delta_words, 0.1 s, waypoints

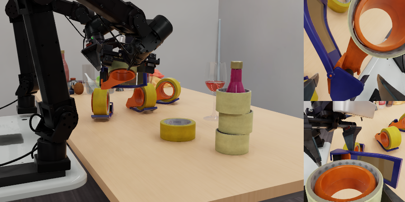R -88 88 1040, -39 39 84, 92 20 34, 85. L -149 114 1104, 29 76 -59, -33 -49 -80, 87. Camera 288, 0 18 98, 100 0 0

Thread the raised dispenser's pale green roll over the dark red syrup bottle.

R down 2 tipnear 4 tipleft 3 close 41 L left 10 up 10 away 2 tipaway 10 ccw 1 tipright 9 open 1
